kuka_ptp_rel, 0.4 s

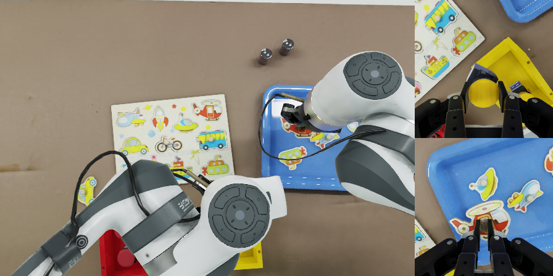R joints -53 62 92 -109 -62 96 73, 561 -233 105, 0 0 -100, -31 -95 1, 12. L joints -39 10 -18 -107 5 117 -18, 393 -48 154, 1 0 -100, -58 -81 0, 40. Camera 423 -11 867, 14 0 -99, 0 -100 1

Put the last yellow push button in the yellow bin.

R: GRIP(0.0)
L: PTP_REL {A1 -1.86, A2 -0.06, A3 -1.12, A4 -1.12, A5 0.28, A6 0.99, A7 -3.16}
L: GRIP(0.0)
